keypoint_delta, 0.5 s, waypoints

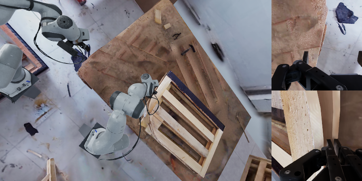R 813 1327 161, 63 71 -31, -55 69 47, 8. L 105 1108 440, 33 94 6, -78 24 58, 88. Camera 1405, 42 90 12, 90 -43 0

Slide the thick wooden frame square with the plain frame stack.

R497502502499500501499500501 L500500500500500500500500500
